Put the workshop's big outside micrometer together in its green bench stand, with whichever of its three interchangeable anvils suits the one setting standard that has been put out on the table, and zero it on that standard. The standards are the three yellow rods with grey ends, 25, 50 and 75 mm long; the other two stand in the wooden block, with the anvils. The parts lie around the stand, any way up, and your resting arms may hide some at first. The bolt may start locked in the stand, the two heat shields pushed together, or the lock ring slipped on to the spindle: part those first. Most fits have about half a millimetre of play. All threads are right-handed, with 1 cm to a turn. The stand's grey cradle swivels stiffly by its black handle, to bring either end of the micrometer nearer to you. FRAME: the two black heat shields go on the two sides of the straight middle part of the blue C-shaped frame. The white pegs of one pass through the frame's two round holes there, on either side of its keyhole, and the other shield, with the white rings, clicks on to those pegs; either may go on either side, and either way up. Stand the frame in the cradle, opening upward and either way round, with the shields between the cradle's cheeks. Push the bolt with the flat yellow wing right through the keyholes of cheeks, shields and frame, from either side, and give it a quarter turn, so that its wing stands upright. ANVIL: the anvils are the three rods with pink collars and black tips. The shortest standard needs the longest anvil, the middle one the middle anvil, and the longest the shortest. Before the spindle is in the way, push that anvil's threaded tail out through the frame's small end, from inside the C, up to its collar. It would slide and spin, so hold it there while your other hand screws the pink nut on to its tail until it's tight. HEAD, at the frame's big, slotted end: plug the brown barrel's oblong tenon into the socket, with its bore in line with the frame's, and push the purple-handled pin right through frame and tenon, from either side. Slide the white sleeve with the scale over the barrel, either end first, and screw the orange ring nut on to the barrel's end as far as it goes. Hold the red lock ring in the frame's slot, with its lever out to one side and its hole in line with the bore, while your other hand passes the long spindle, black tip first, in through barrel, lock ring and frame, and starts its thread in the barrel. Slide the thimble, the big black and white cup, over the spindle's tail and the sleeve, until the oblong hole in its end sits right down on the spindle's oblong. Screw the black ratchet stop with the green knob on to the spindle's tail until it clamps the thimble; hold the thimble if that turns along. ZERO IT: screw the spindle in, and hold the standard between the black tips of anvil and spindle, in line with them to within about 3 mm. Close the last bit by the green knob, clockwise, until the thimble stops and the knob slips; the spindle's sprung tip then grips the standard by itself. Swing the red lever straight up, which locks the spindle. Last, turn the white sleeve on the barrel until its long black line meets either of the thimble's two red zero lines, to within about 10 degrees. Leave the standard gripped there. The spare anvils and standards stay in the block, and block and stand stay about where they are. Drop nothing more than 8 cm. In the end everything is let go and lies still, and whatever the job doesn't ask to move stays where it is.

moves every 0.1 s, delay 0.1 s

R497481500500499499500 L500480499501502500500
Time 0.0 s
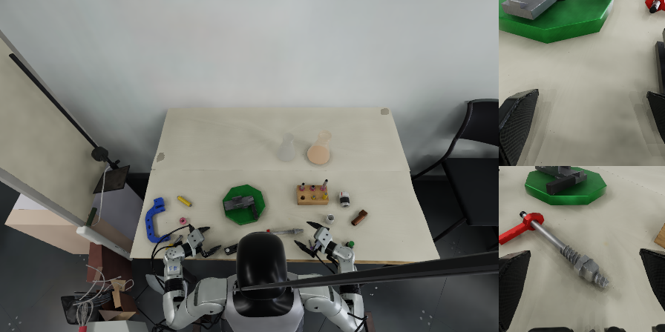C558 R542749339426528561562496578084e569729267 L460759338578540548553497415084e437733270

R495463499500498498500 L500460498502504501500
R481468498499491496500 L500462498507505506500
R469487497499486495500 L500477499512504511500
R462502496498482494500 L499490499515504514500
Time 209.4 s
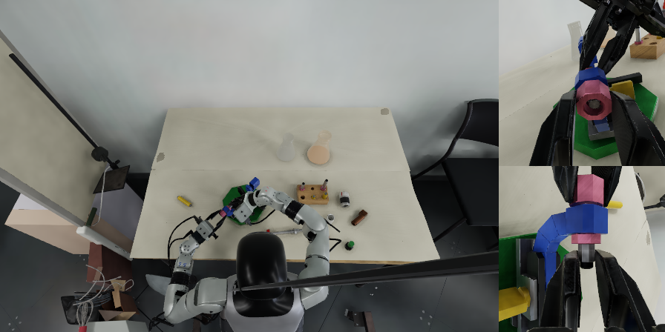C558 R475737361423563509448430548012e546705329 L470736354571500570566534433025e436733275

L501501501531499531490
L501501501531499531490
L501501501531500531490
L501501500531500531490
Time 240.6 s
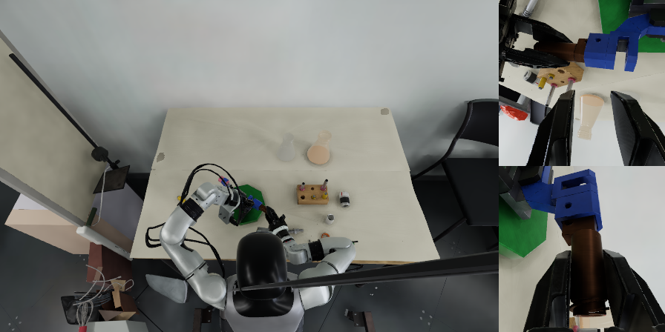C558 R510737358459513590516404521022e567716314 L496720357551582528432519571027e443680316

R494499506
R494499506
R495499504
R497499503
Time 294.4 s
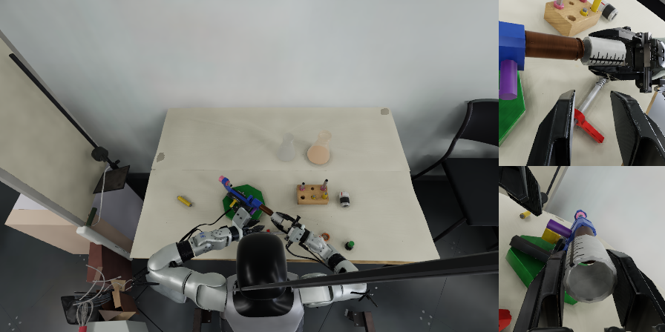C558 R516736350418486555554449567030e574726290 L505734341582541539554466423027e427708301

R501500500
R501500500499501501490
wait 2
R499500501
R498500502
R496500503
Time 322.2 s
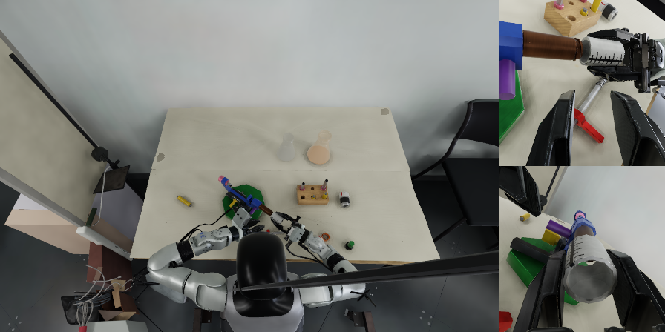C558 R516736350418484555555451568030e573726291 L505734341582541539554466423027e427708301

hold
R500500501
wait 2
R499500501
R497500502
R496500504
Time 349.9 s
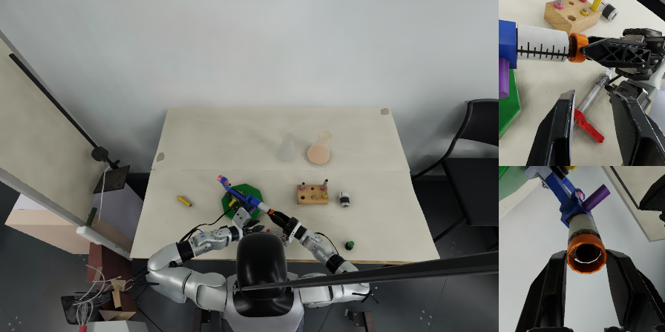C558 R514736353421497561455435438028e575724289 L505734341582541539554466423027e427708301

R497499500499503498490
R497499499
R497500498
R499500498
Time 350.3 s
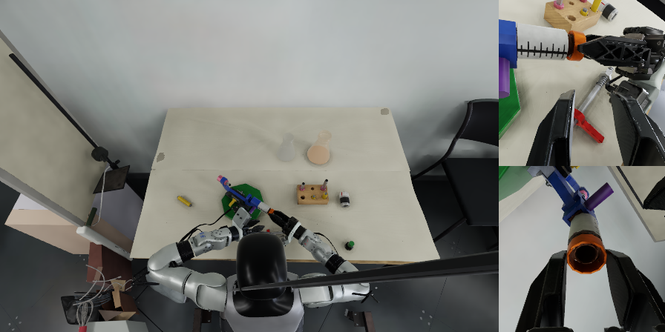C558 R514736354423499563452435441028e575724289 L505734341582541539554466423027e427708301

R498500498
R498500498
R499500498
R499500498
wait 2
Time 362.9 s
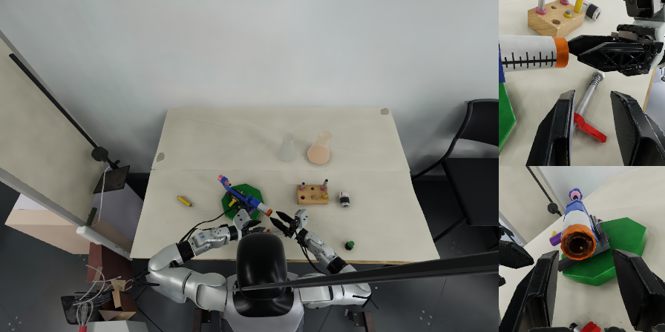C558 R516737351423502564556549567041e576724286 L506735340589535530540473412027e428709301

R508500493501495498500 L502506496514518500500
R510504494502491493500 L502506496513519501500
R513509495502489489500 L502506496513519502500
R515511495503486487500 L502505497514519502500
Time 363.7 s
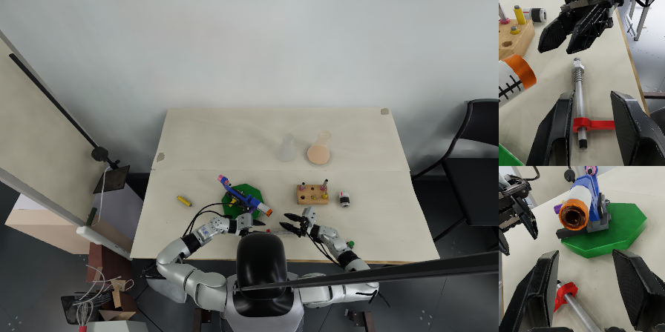C558 R524740348411514543545531584041e580717289 L509739338594534497495504400027e432714306

R518516493502485484500 L502506497513518506500
R519516493503485483500 L502505497513518506500
R519515494503485483500 L501506497513518507500
R520514495503485484500 L501506497513517507500
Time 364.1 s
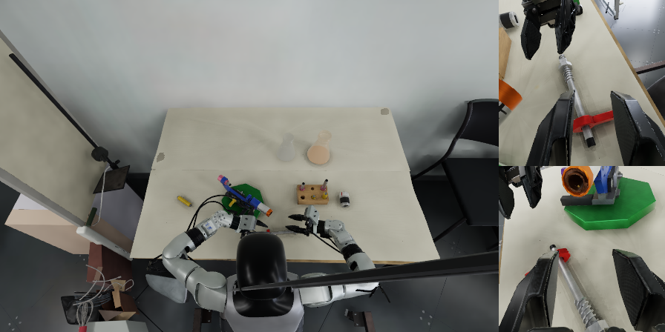C558 R530744347408529526532520593041e580714293 L510741336589542481472517406027e436714311

R520515494503485484500 L501506497513517508500
R521515494503486484500 L501505497513517509500
R520515494503485484500 L501505497514516509500
R520514494503485484500 L501506497513516510500
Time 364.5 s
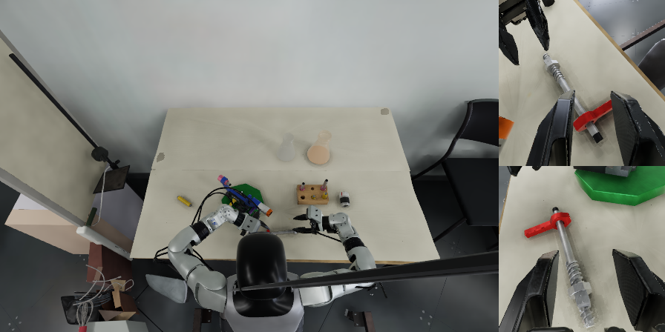C558 R536748345411544511517509598041e579713297 L510742335579555471450527418027e440713315

R520515494504485484500 L501506497513516510500
R520515494504486484500 L501505498514515510500
R520514495503485484500 L500505499514514511500
R514509496501491489500 L501505498514514512500
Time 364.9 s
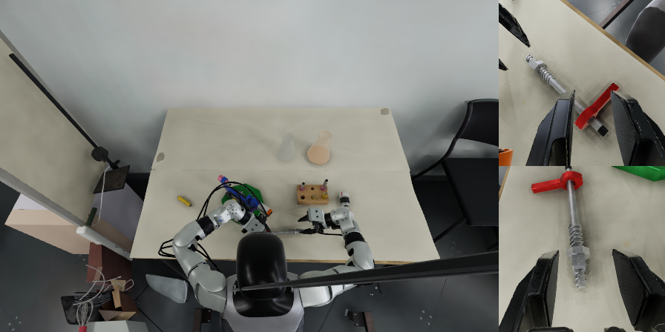C558 R542753344420559498499501600041e578712301 L511744334565569467432532434027e444710319

R508506497500496495500e500492505 L502505497514514512500
R504503498e502491502 L501506498514513512500
R503500500 L501506498514513512500
R502501500 L501505498515512513500e513484509
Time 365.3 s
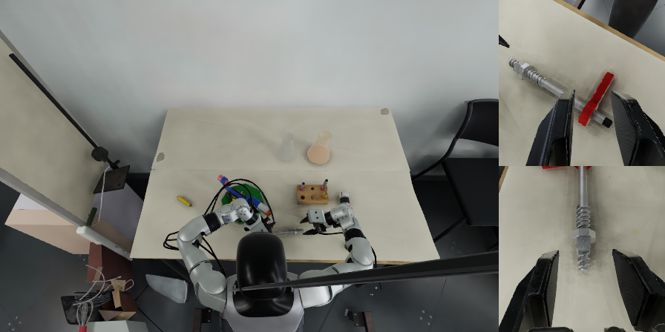C558 R544755343424565493491500600041e577711303 L511746333548583470418530452027e448707323

R503499501 L501505499515511513500e514483508
R503499501 L501505499515510514500
R502499501 L501506498515510514500
L500505499516509514500
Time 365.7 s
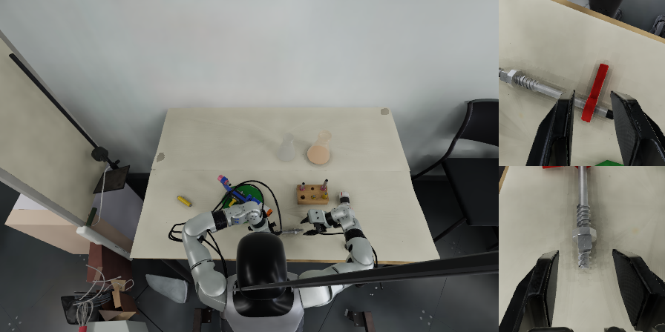C558 R544754343424564493492501600041e577710303 L512748333530593480407523470027e453702326

L500505500517509513500
L500505501518508513500
Re501493502 L500504501518507513500
Re501493503 L500504502518506514500
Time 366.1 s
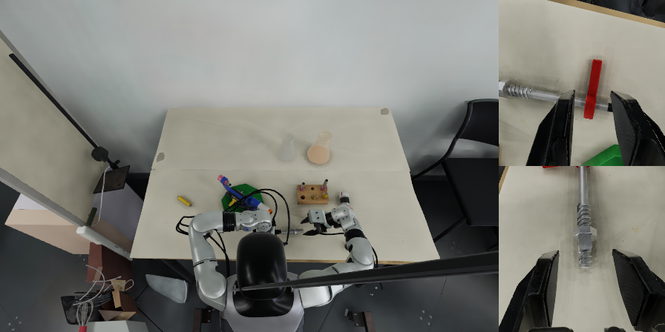C558 R545754343424565494492501600041e577710303 L513749331512599496402511485027e459698328

L500504502518506514500
R499502498 L499503504512503509500
L498501504507500504500
L499499504503499501500
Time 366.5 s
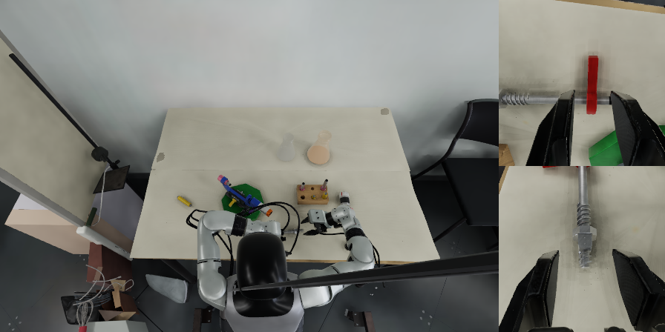C558 R545755343424565494492501600041e577709304 L513751331499599512400499493027e466696329

L500499503
L501498503
L501498503
L501499502
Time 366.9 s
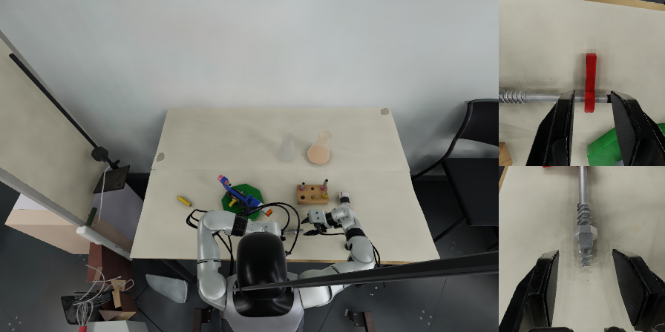C558 R545755343424565494492501600041e577709304 L513751331498599513400499493027e466696329

hold
hold
R493506500 L500508503497500500500
R488511500 L500515504495500500500
R488512499 L500515503495500501500
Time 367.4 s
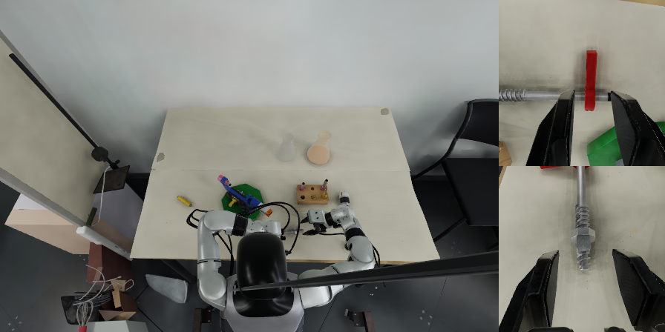C558 R543755343423564495493500600041e577709304 L513752332497599512400498493027e467696329

R489513497 L500514501497500501500
R490512497 L500513500
R491512496 L499512500498500500500
R492511496 L499510500
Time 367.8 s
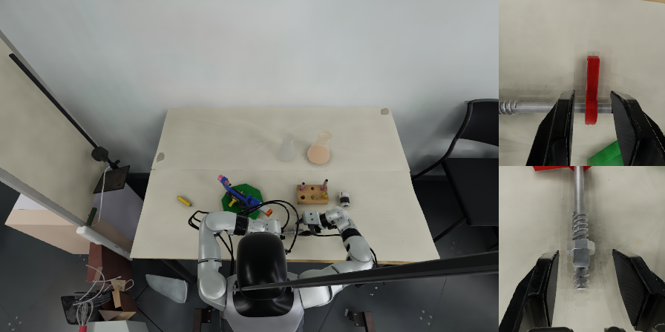C558 R540758343423564495493499600041e577710304 L513756333497600509400497492027e467699329

R493510496499500500500 L500509500
R495508497 L500507499
R495508497 L500508499
R494508497 L500508499
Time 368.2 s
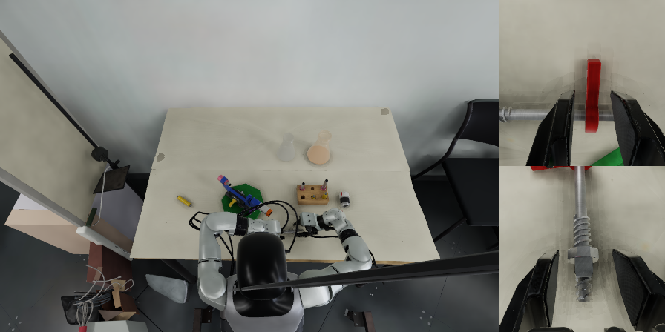C558 R537760343423564495493499600041e576711305 L513759334497600509400497492027e467700329

R495507497 L500507499
R497506497 L500505499
R498506497 L500504499
R499505497 L500503498
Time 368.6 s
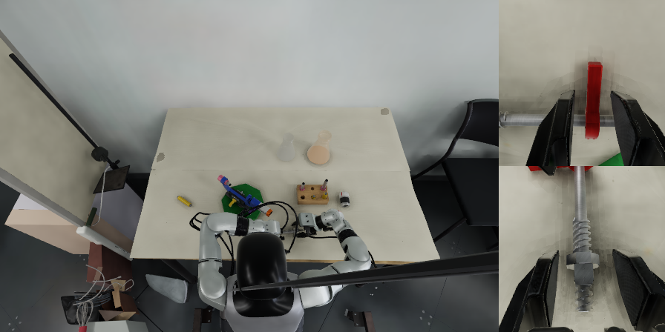C558 R536761343423564495493499600041e576712305 L513760334497600509400497492027e468701329

R500504497499500499460 L500502498499500500472
R500504497499500499460 L500501498499500500472
R500504497499500499474 L500502498498500500486
R501503498499500499478 L500501498499500500491
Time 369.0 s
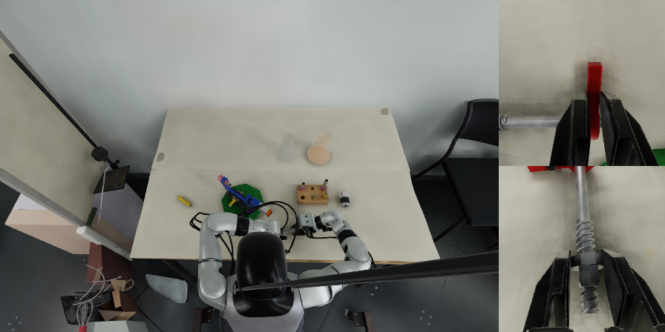C558 R536761343423563496493499600023e576712305 L513761334497600509400497493009e468701329

R501503498499500499478 L500501498499500500491
R501503498499500499478 L500501498499500499491
R501503498 L500501498
R500503498
R500502498
R500502498
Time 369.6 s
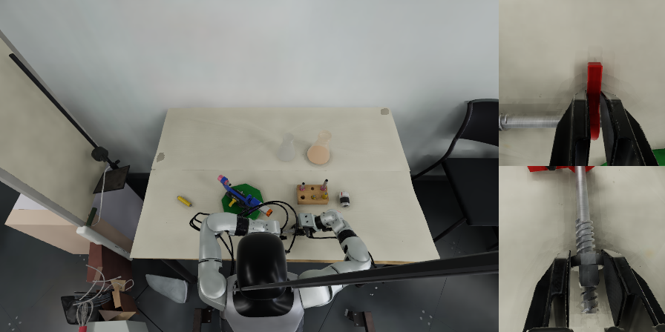C558 R536761343423564496493498600023e576712305 L513761334497600509400497493009e468701329

R501502498
R501502498
R501502498
R501502499
R501502499
R501502499
R501502499
R500502499
R500502499
R501498499 L500497499
R501494498 L500493499
R502491499 L499491499
R503489500 L498488500
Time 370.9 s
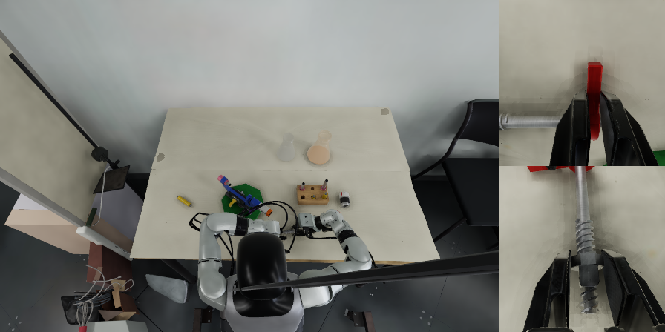C558 R536761342424564495493500600023e576712304 L513760333498600507400498493009e467701329

R505491503 L495489502
R508493504 L493491503
R510494505 L492493504
R510494505 L492494504
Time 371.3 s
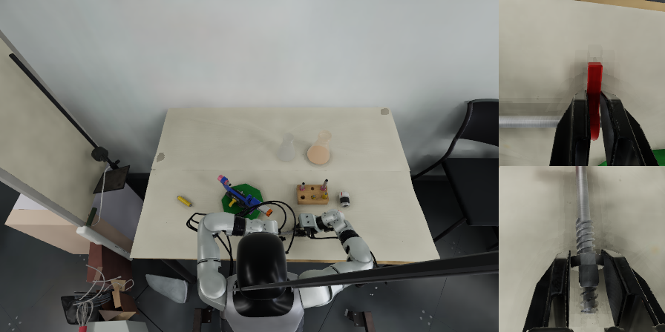C558 R538760341424565493493501600023e577711304 L511759332498600506400498493009e465700329

R507493505 L494495504
R505493506502500502490 L494496503
R506493506502500502490 L493496503
R506493506503500502490 L492497503
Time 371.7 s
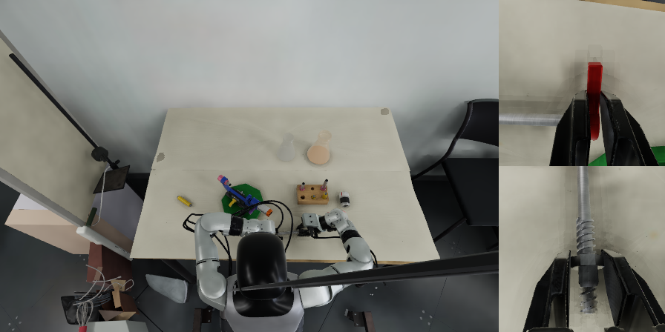C558 R541760341425566493493503600023e577711304 L509758332498600506400498493009e463700329

R503492507504500503490 L495497502
R499491507504500503490 L497498502
R498491507503500503490 L499498502
R497491507503500503490 L499498502
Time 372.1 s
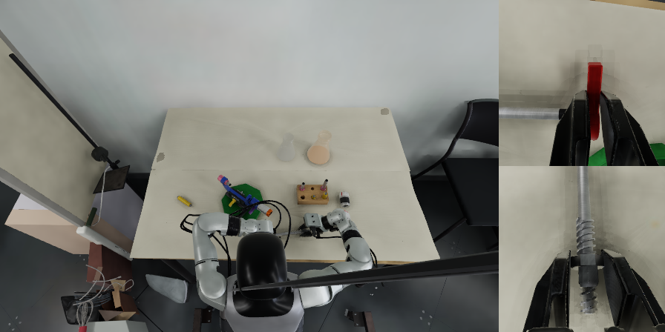C558 R543761341425566492493503600023e577711304 L507758332498600507400498493009e461699328

R497491507504501503490 L499498502
R497491508504501503490 L499498502
R498492506503500502490 L499498502
R499495504 L499498501
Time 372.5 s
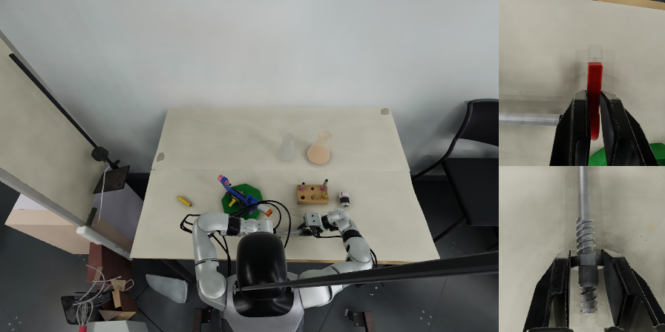C558 R542760342424565493493502600023e577711304 L507758333498600507400498493009e461699328

R500498502 L500499501
hold
hold
hold
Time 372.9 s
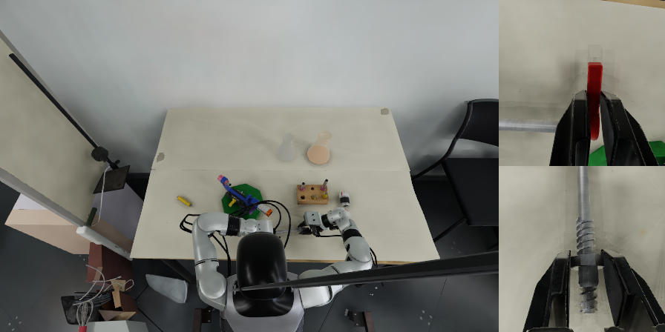C558 R542759343424565494493500600023e577710304 L507758333498600507400498493009e461699328

hold
R499482492496503501490 L499485502498496497491
R499465483492505502490 L497469503496492494491
R496462476487508505490 L497464503493488489491
R492469474483510507490 L499469501491487486491
R493475476482512508490 L499474502491486484491
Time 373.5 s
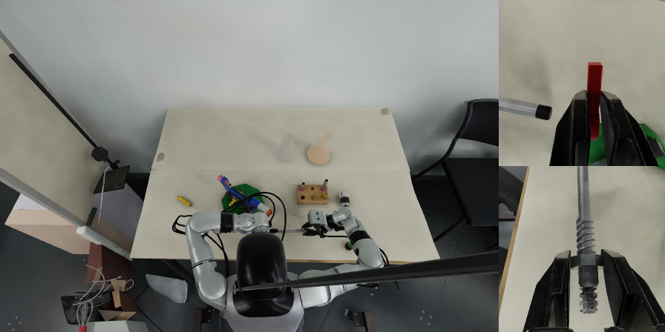C558 R543748338423563494500510599023e581701299 L505749335504600505402505481009e455695327

R495478478482512507490 L499477502491485484491
R495481481482512507490 L498478503491485484491
R496483483481512507490 L498479504491485484491
R497486485481512507490 L498479504491485483491
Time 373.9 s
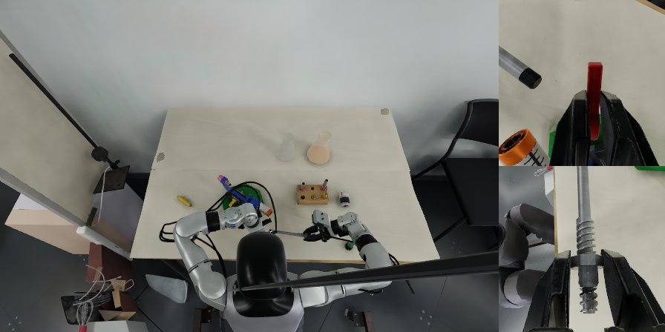C558 R542740331417556493513531594023e582693293 L503741337522598498410519461009e447694323

R498488485481512506490 L499480504491485483491
R499491486480512506490 L499481505492484484491
R499493488480512506490 L499482505492484484491
R499496490480512506490 L497483506492484484491
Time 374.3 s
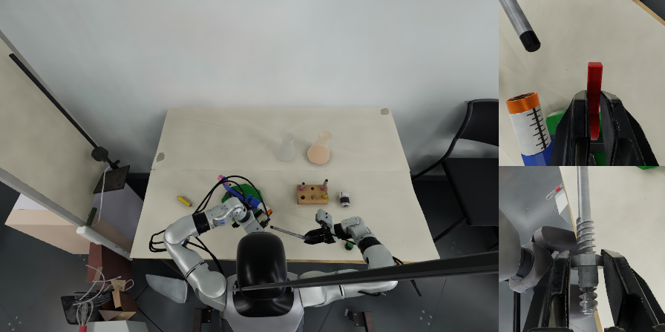C558 R542735327413549495523551583023e582688291 L501735340540592496424531442009e440695318

R500498492480512506490 L497483506492485484491
R500501494479512506490 L498484506492485484491
R501503496479513505490 L498485507492484483491
R501506499479513505490 L497486507492483483491
